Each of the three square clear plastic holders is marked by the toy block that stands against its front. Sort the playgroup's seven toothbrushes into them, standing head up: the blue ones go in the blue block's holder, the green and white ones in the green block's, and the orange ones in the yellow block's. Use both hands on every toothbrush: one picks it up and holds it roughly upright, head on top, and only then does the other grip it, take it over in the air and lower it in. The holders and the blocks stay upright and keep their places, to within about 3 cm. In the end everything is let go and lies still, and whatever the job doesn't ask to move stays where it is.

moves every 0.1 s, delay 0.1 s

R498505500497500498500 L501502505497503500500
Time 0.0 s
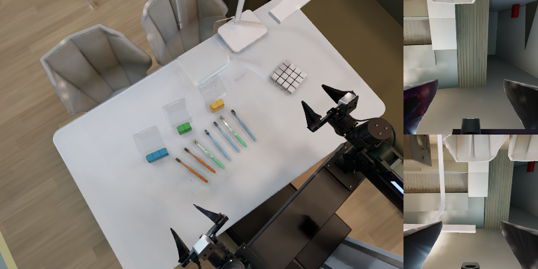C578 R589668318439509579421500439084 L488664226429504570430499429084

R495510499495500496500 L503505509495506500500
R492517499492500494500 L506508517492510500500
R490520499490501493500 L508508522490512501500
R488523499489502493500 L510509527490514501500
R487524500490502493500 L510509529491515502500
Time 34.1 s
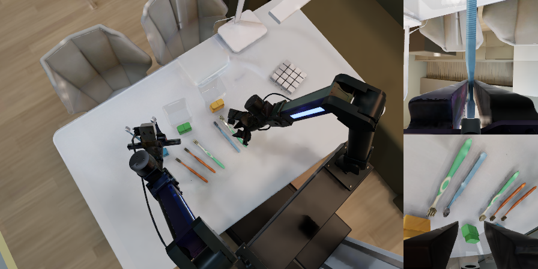C578 R537734301450586489472472408036 L460688300489537592401502488006

R511516500495512481500 L462506507497485500494
R509513499495512480493 L464514505497485499494
R510513498494512480493 L467519505498485500494
R512512497494512479495 L474527503498484500494
R512512497495513479500 L480530502498484501494
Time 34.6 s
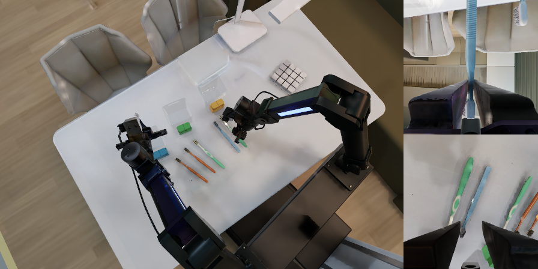C578 R539739303473596491449478417030 L446694303471541586406501467006

R511512496495513479500 L487530502499487501494
R511512496495513479500 L491529501500489501494
R511512496495513479500 L493526500501493502494
R512511496495512479500 L494523500501496502494
R511510495495510482500 L495517500501498501494
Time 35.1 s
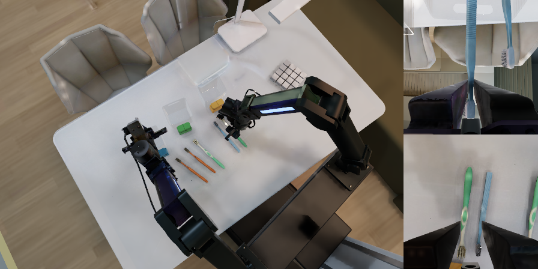C578 R540744303499599488429490430029 L443709303459544580411500454006

R511509495496509484500 L495512500
R509506495498505489500 L495507501502498502494
R509503496499502493500 L495507500502498502494
R507501497499501496500 L496508500
R505501498 L496507500
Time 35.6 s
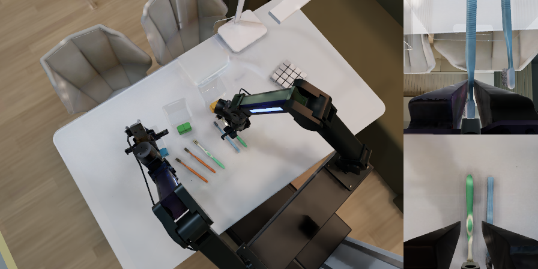C578 R542746303512598484422499437029 L443716303459544580411500454006

R505502498 L496508500
R506502497 L496507500
R506502497 L496504500
R506502497 L496504500
R506502497 L496504500
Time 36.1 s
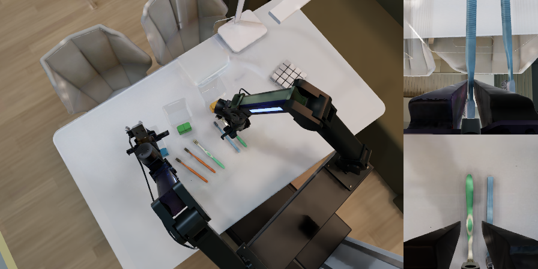C578 R542746303512598484422499437029 L443719303459544580411500454006

R506502497 L496506499
R506502497 L496506500
R506502497 L496506500
R505501498 L496503499
R503501499 L496501499
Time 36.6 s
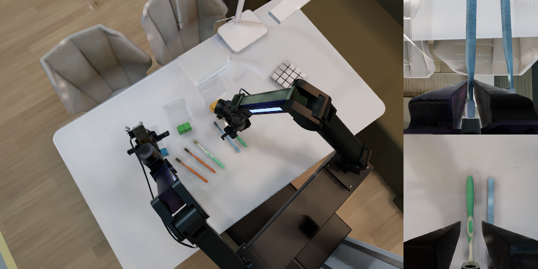C578 R543747302513598483422500437029 L443722303459544580411500454006

L496499500
L496499500
L496499499
L496500499
L496500499
L496500499
L496500499
L496499499
L497499499
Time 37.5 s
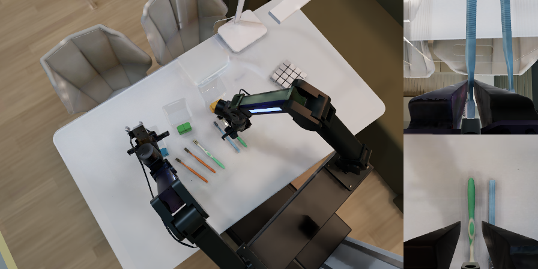C578 R543747302514598483422500437029 L442722303458543580411500454006

L498499499
L498499500
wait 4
R500505499 L499500499500499500520
R500510499 L499500499500499500520
R500516500 L500500500500500500515
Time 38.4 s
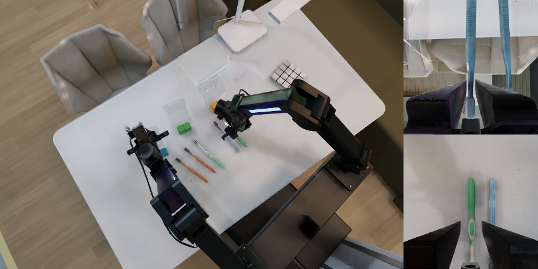C578 R544748302515597483422501437029 L442722303457543580412500453016

R498520501
R498519501 L502498496
R498517501 L504496491
R498513502 L507492486
R498511502 L510488483
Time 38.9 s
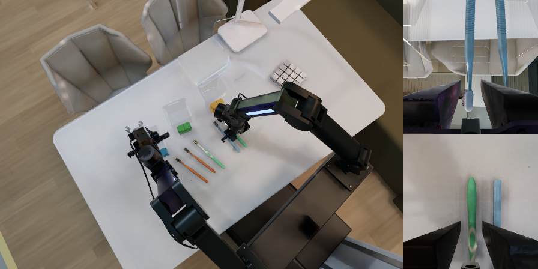C578 R544756301515597483422501437029 L443722301457544579412500452024

R498506502500500501472 L514486485
R498502502500500501472 L517485487
R499502500500500501485 L521485492501503501500
R499502499500499502490 L524485495502505501500
R499502500500499502490 L525486498502508500500
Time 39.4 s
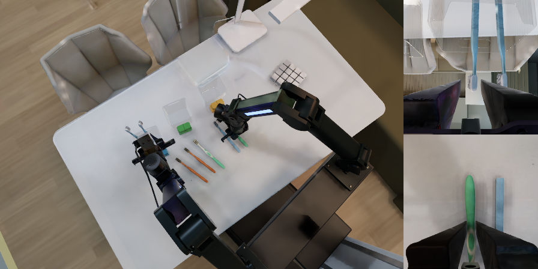C578 R544758302515597483422501438012 L450716294457543580412500453024

R499502500500500501490 L525486499502510500500
R499495499 L526485499502510501500
R498489499 L527486499502511501500
R496479500501497505490 L527486500502511501500
R495473499501494509490 L527487500502511500500
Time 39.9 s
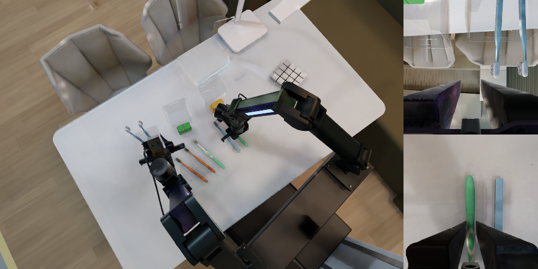C578 R544756302514598483422501437012 L460711292468541585407501464024

R492470499502491515490 L528487500502511500500
R489470498503488518490 L528487499502511500500
R486470498503487520490 L527486499503511501500
R484471498504487521490 L527486499503511501500
R483473497503487521490 L528487499502511500500
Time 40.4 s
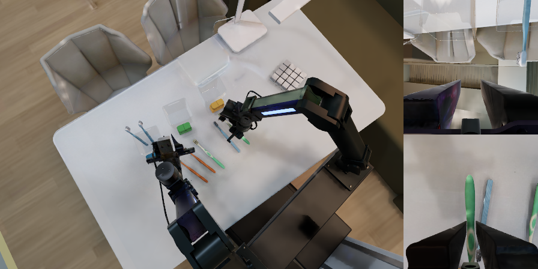C578 R542742301496599488433488427012 L472705292481538591402503478024

R482474497504487521490 L528487499502512500500
R481475496504486521490 L528488498502512500500
R480475496504486521490 L528489497501511500500
R479476496504486521490 L529489497501511500500
R479477496504487521490 L529489498501511500500
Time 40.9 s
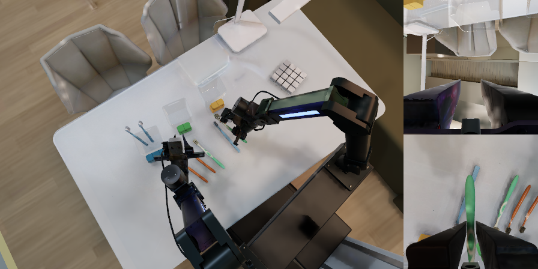C578 R537732299470595490453476415012 L483699291495534594400503493024

R479477496504487521490 L528490497501511500500
R479477496504486522490 L528489497502511500500
R479477496504486522490 L528489496502511500511
R480478496504486522490 L528489497501511500511
R481478496504486522490 L527489497501511500506
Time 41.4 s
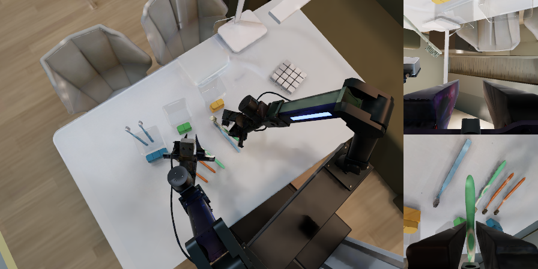C578 R530724297447584487477470407012 L494694290509531595400503508031

R481477495504486523490 L527490496501511499500
R482477495505486523490 L522493496501511499500
R482477495505486523490 L518495497501512500500
R483478496505486523490 L515496497501511500500
R485479495505486522490 L514495497502511500500
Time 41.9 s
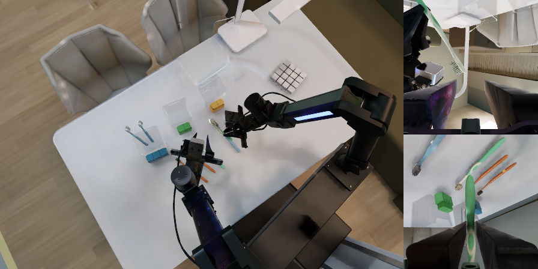C578 R524718295428566479503473404012 L503690289523529593403503523035

R487479494505486522490 L513495498502511500500
R487479494505486522490 L512495498502511500500
R488480494504486522490 L512496497501511499500
R490481495504486521490 L512497496501511499500
R492484496504490516490 L510499497501508499500
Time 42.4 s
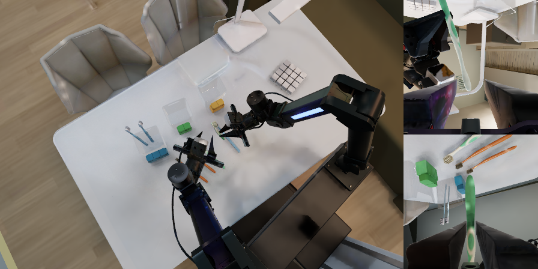C578 R519712293417545467527481406012 L508687289537526589407502538035

R493485497504491515490 L509499497501507500500
R494486496504491515490 L508498497501507500500
R495486496504490515490 L509496497501508500500
R496487497503493511490 L507498497500506499500
R496487497503493511490 L508498497500505499500
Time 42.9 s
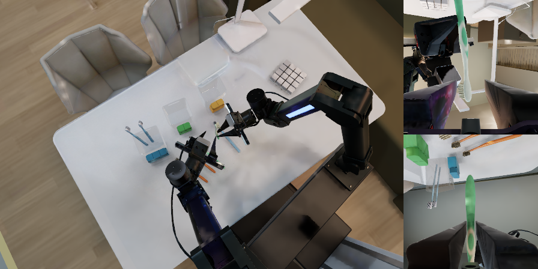C578 R516709293414531459541491409011 L510686289545525586411502546035

R496488497503493512490 L509497497501505499500
R497489497502494510490 L508497497501505499500
R499491497502496507490 L506498498501504500500
R500493498501497504490 L504499498
R500495498501498503490 L504500498
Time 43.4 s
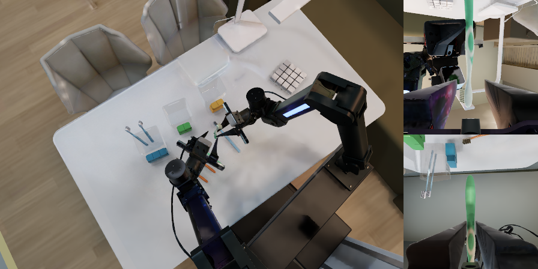C578 R514706292414523454546497411011 L512686288548523584413501549035

R501496498501498503490 L504500498
R501496498501498502490 L504499498
R501496498501498502490 L504499498
R501496498 L504500498
R500494499501498503490 L504499498
R500494499501498503490 L504499498
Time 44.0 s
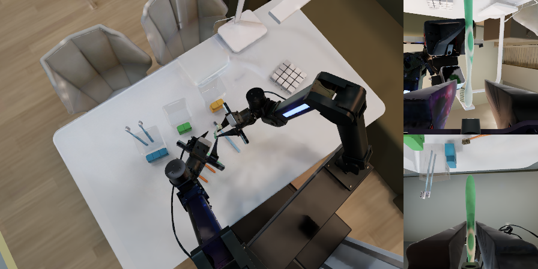C578 R514706292414523454547497412011 L512686288548524584413501550035

R501494498501498503490 L504499498
R501495498501498503490 L504499498
R501495498501498503490 L504499498
R501495498501498503490 L503500499
R501495498501498503490
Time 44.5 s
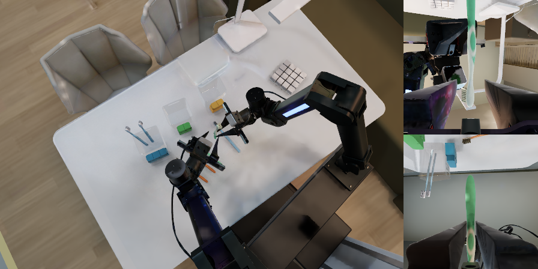C578 R514706292414523454547497412011 L512685288549523584414501550035

R501495498
R501497499
R501497499
R501497499
R501497499
R501498499
R501497499
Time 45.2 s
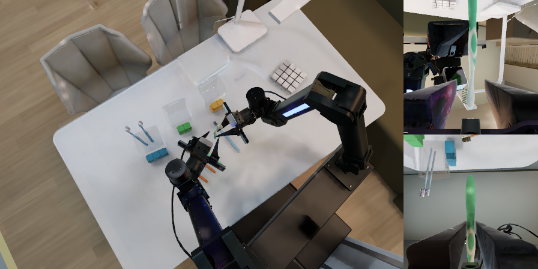C578 R514706292414522453547498412011 L513686288550523583414502551035

R501498499
R501498499
R500498499
R500498499
R500498499 L503500504
R500498499 L507501508499500501500
R500498499 L509502514
L508503517498498502500
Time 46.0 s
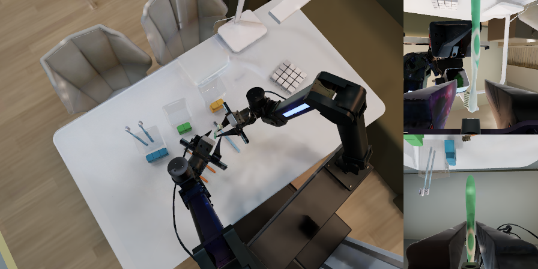C578 R514705292414522453548499412011 L515686290551524583415501552035

L505503515
L503502512
L500502507499498500465
L498500504500498501465
L497499502500498501478
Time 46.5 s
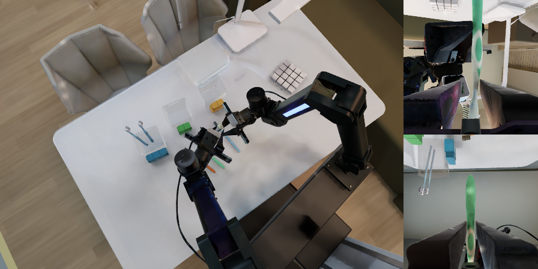C578 R514705291415521453548499412011 L518687295550526582414501552015

L500499500500500500492
L500499500500500500492
L500499500500500500492
R499500502500501499526
R499500501500501499526
R504500503500501500520
R510500504
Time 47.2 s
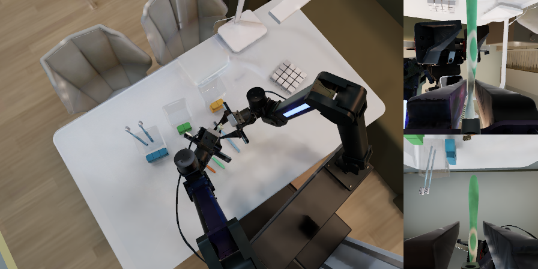C578 R514705292414522453548500412034 L518687295549527583414501551009

R515503507498502496500 L495499504500497500492
R517505507498504492500 L491500506500495499492
R517511505497507487500 L482500512499491499492
R515517504496510483500 L476501515498488499492
R513521504495511481500 L469501518498487499492
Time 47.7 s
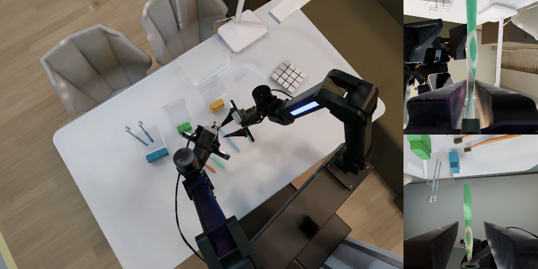C578 R520707295414530460540493409036 L514687297545527585411502546009

R512522503495512481500 L468502519497487499492
R511522501495512481500 L467502519497486499492
R510522500495512481500 L467503519497487499492
R509522500495512481500 L466504518497487498492
R510523500495512481500 L466504518497487498492
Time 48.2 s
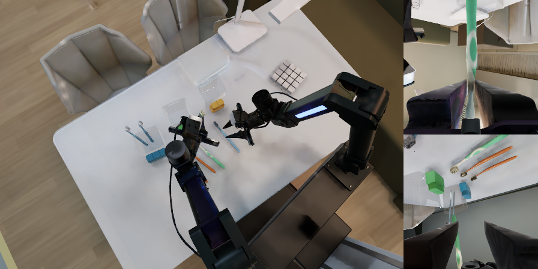C578 R525716296419552473519480404036 L501687306529529591404505529009

R510522500495512481500 L468504518497486498492
R509521501495512481500 L467504518496486498492
R508521501495512481500 L467503518496486498492
R509521500495513481500 L466504517497487498492
R510522500495513481500 L467505517497487498492
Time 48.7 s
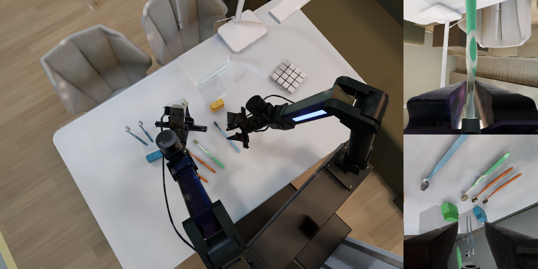C578 R528726296434573483494472404036 L487687315513532594401508511009

R511523500495513481500 L466505517497487498492
R510523500495513481500 L466504517497486499492
R510523499495512481500 L466504517497486499492
R509519499495512481500 L467508516496486498492
R509516499495513480500 L467511516496487498492
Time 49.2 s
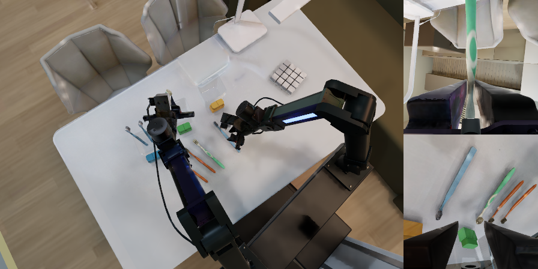C578 R531735297454588490468473409036 L473688324496536593401510492009

R508513499495513480500 L470520513497487498492
R509513498495513480500 L473526511497486498492
R510513498495513480500 L480532507497486498492
R510513497495513480500 L486532505498486499492
R510512497495513480500 L492532503499489500492
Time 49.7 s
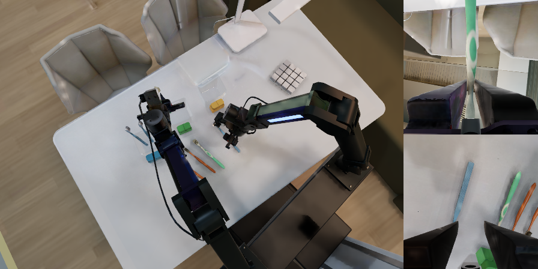C578 R532740297478597490445480419036 L463699329480541589404512473009

R510512497495513479500 L494532502499490500492
R510511498495513479500 L494526501500493501492
R511511497495513479500 L494521500501496501492
R511510497496511481500 L495514500502498501492
R511509497497510484500 L495510500
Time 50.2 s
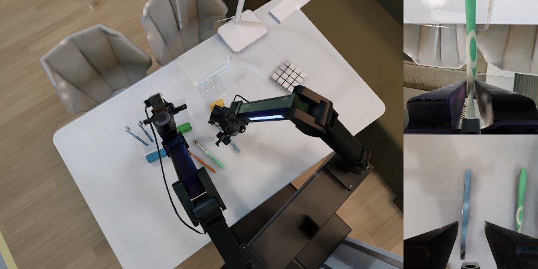C578 R533745297503599486427493432036 L462712330474544586407512465009

R510506497498506489500 L495508500
R508502498499503494500 L495509500
R507501499499501496500 L495510500
R505501499 L495510500
R505501499 L495509500
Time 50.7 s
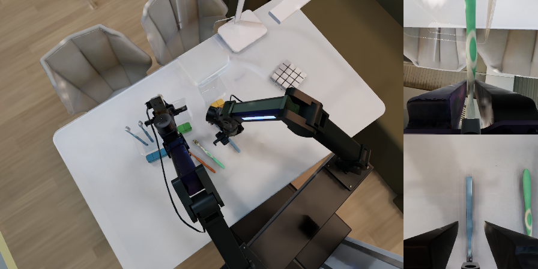C578 R534747297512598484422499437036 L462717330473543586407512465009

R506501499 L495509499
R506501499 L495506499
R505501499 L495506499
R505501499 L495506500
R506501499 L495507499
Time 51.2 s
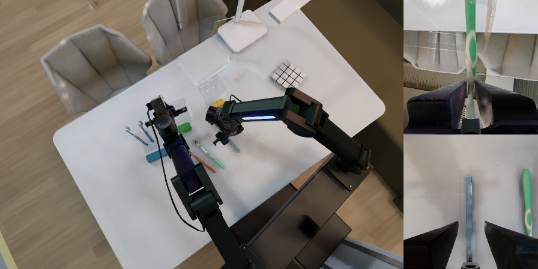C578 R534747297512598484422499437036 L462720330473543586407512465008

R506501499 L496508499
R506501499 L495507499
R506501499 L496505499
R506502499 L496502499
R506502499 L496500500
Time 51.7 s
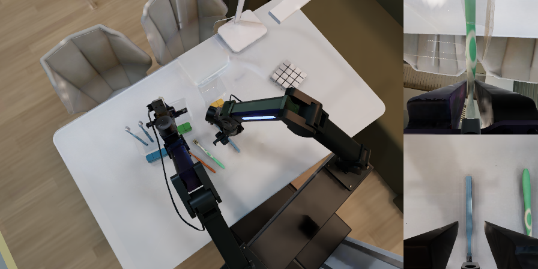C578 R534746297512598484422499437036 L462722330473543586407512465008

R505501499 L496501499
R505501499 L496501499
R504501499 L496501499
R504501499 L496501499
R504501500 L496501499
R504501499 L497501499
R504501499 L497501499
R504501500
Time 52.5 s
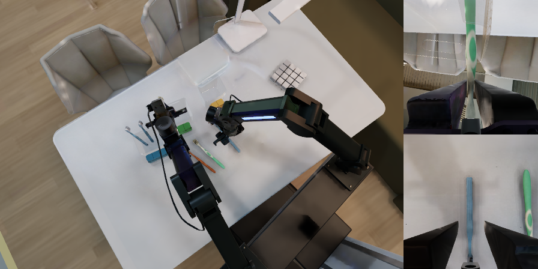C578 R534746296513598483422499437036 L461722330472542586407512465008

R504501500
R504501499
R504501500
R504501500
R504501499
R504501500
R503501500
R504501500
R504501500
R504501499
R504501500
R504501500
R503501500
R503501500
R504506500 L500500500500500500518
R504511500 L500500500500500500518
R503518500 L500500500500500500514
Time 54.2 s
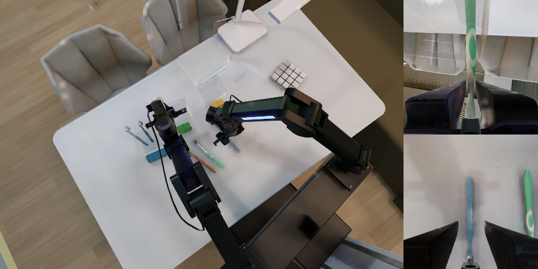C578 R535748296513598483422500437036 L461722330472542586407512464017

R502522501
R501522501 L502499496
R501519501 L503497491
R501514501 L505492485
R501511502 L505486483
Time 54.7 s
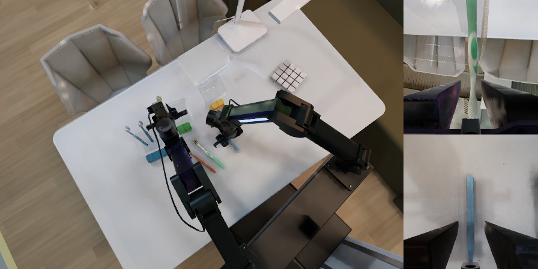C578 R535756296514598483422500437036 L462723327472543586408512464025

R502507502500500500464 L507484483
R502504502500500500464 L509486483
R501503499499500500478 L512486484501502501500
R500502497499500500490 L513485485501504501500
R500502498499500500490 L515484486502507501500
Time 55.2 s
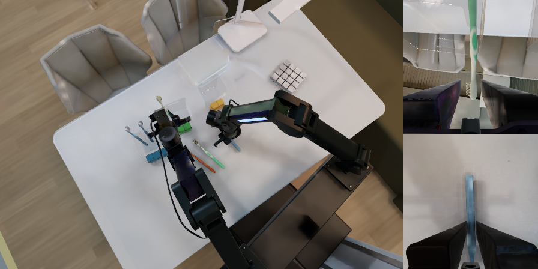C578 R536758297515598484422501437011 L466718318472543586408512464025

R500502498499500500490 L515484487503509502500
R500495497 L516486487503510502500
R500488497 L517485487502510502500
R498479497500497504490 L517485487502510502500
R498473498501495508490 L518484487503510502500
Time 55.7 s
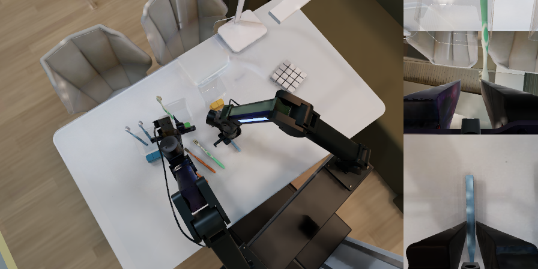C578 R536755297513598484422500437011 L472712311481540590404512475025

R495471498502491513490 L518486487503510501500
R492470498502489517490 L518485487502510501500
R489471497503487518490 L517485487502510502500
R487472496503487519490 L518485486502510502500
R486475495503487519490 L518486486502510502500
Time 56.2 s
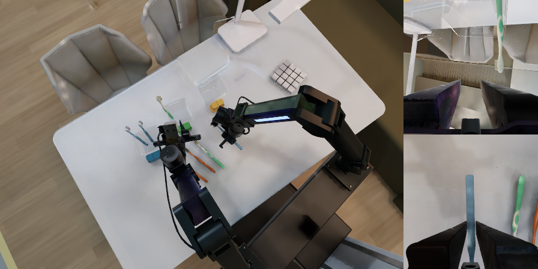C578 R534742296495599489433488427011 L479706305493537593401511488025

R485475495503487519490 L518486486503510502500
R483476495504487519490 L518486486503510502500
R482476495504487520490 L519486486502510501500
R482478495503487520490 L519485486502510501500
R482479494503487520490 L519487485502510501500
